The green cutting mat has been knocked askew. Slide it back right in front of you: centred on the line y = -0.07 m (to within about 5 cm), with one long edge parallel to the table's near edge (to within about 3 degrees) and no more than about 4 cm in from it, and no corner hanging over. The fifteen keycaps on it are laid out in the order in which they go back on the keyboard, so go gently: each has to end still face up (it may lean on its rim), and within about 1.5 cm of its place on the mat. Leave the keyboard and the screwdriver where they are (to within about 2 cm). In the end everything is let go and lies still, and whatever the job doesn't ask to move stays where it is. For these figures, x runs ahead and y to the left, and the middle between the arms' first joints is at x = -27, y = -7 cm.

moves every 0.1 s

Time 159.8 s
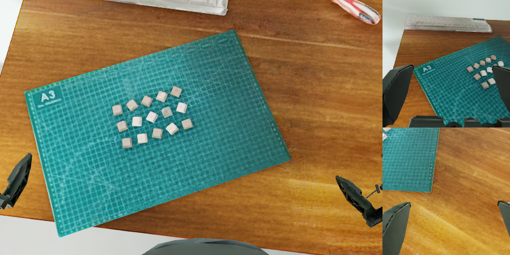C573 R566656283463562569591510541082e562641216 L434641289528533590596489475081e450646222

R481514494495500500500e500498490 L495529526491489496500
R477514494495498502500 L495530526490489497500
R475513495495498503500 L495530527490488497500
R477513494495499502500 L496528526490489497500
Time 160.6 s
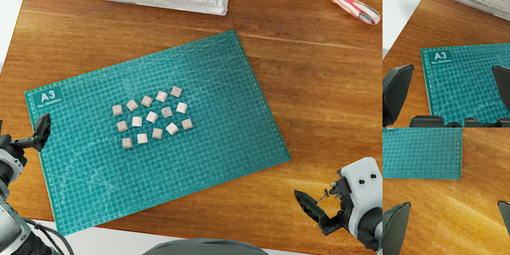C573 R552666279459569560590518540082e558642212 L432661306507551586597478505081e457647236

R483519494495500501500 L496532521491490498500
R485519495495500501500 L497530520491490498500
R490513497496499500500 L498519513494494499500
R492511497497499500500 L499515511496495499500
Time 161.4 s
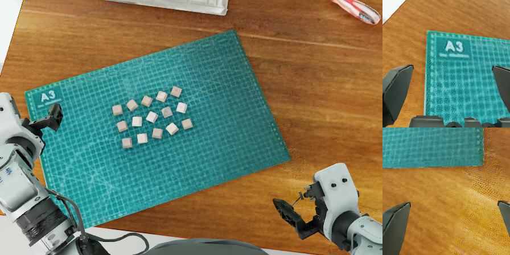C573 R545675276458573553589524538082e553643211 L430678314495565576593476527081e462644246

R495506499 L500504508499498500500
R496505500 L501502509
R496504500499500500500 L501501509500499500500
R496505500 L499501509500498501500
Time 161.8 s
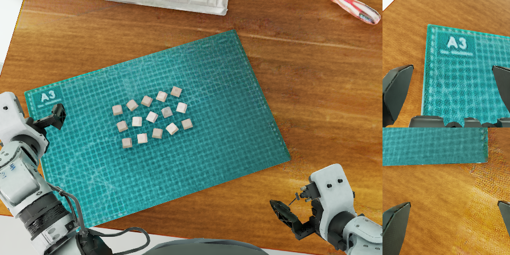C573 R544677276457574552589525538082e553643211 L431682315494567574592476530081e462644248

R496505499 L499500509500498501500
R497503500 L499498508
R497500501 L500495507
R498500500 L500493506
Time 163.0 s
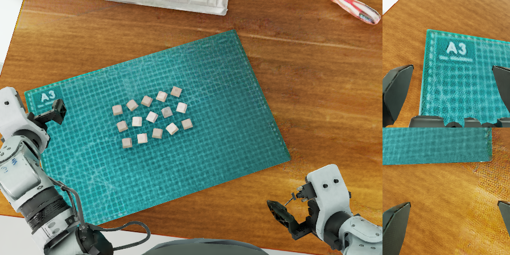C573 R543678276457574552589525538082e552643211 L431682316492567574592476531081e462643249

hold
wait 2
L500505500
L500510500
L500514500
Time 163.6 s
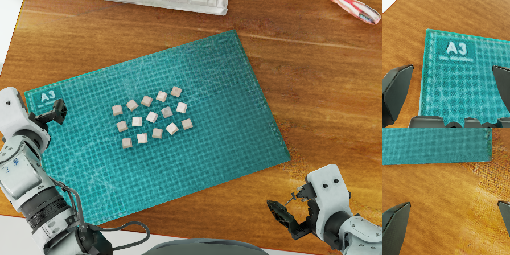C573 R543678276457574552589525538082e552643211 L431683317492567574592477531081e462643249

L500515499
L500512499
L500510498
L501507499
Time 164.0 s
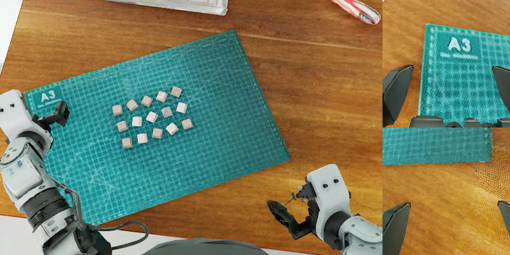C573 R543678276457574552589525538082e552643211 L431686317492567574592477531081e462643249

L503505499
L507505500499500498500
L511505502499502498500
L515505505499504498500
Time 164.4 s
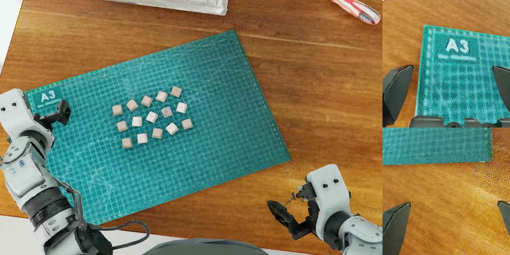C573 R543678276457574552589525538082e552643211 L431686318491566575593478530081e462643249

L518505507499506498500
L520505509499508498500
L522505510499510498500
L523505510499511498500
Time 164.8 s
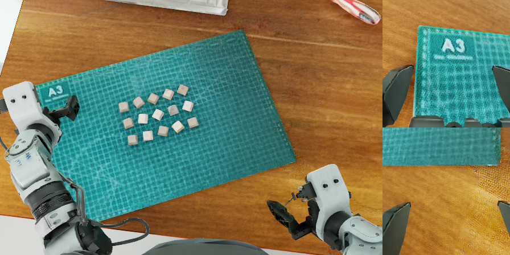C573 R543678276457574552589525538082e552643211 L435686321496566575595478524081e462642251

L523505509499511498500
L524505509499511498500
L524505508499511497500
L524505507499511497500
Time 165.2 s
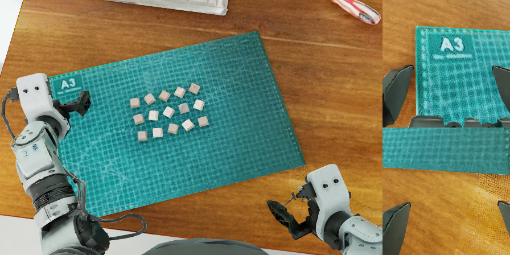C573 R543678276457574552589525538082e552643211 L442686325506566575597478511081e461640253

L524505507498511498500
L524505506498511498500
L524505505498510498500
L518505502499507498500
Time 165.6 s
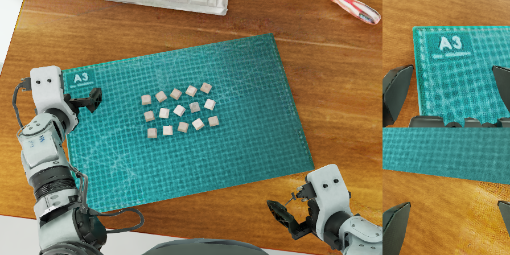C573 R543678276457574552589525538082e552643211 L447686327514566573598478501081e460638255

L517504502499507497500
L516504501499506497500
L516504501499506498500
L515504501499505498500
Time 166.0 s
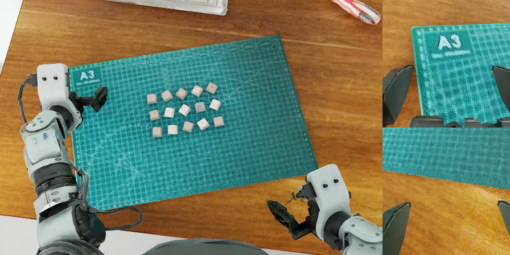C573 R543678276457574552589525538082e552643211 L450686328518566573598478496081e460637256

L516503501499506497500
L516503501499506497500
L515503500498505498500
L512503500499504498500
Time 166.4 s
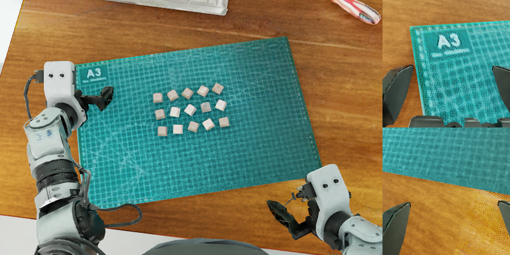C573 R543678276457574552589525538082e552643211 L453686329522567571597478490082e460636257

L510503499499503498500
L508502499499502497500
L507502499499501497500
L507503499499501497500
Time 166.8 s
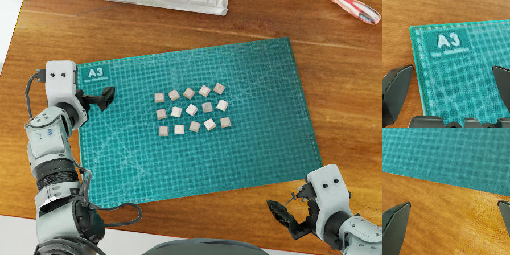C573 R543678276457574552589525538082e552643211 L454686329523567571597478489082e460636258

L507503499
L506502499
L504502498
L504502498
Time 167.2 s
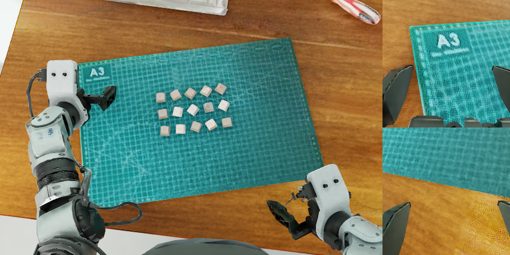C573 R543678276457574552589525538082e552643211 L454686329524566571597477488082e460635258

L503502498
L502502499
L501502499
L501503498
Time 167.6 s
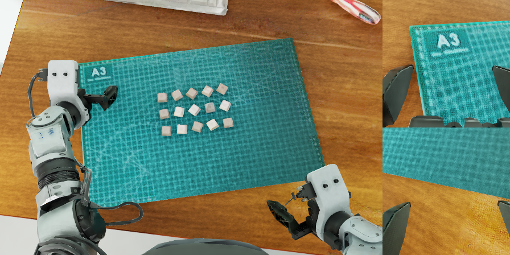C573 R543678276457574552589525538082e552643211 L455685329525566571596476488082e460635258

L500502498
L500502498
L500502499
L500502499
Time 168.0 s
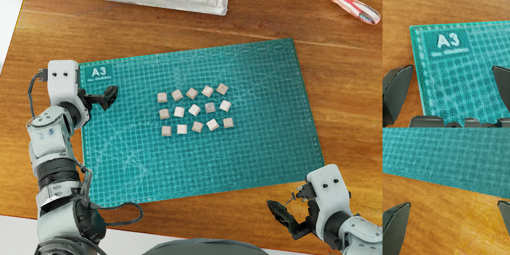C573 R543678276457574552589525538082e552643211 L455685329525566571596476488082e460636258

L500502499
hold
R503498511499499500500
R507498522
R510497530499498500500
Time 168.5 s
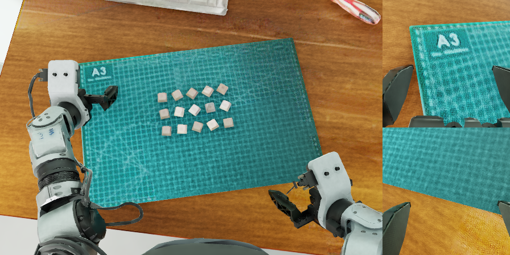C573 R544677282457574552589524540082e554644217 L455685329525566571596476488082e460636258

R512497532498498501500
R511497527
R511499527498499502500
R510500528498499502500
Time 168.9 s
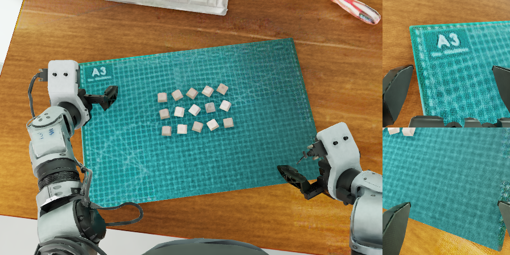C573 R548676291456575550588524542082e558643227 L455685329525566571596476488082e460636258

R510499529499498501500
R506500517
R506502513
R505502514
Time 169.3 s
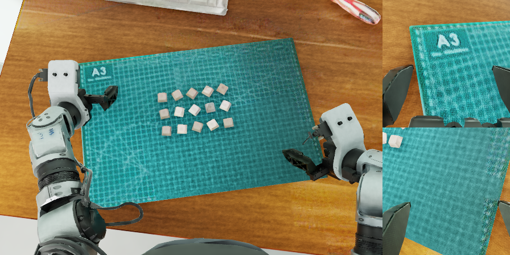C573 R551677299455575548587525543082e560640236 L455685329525566571596476488082e460636258

R505502516501499501500
R505502514
R505501512
R504500511
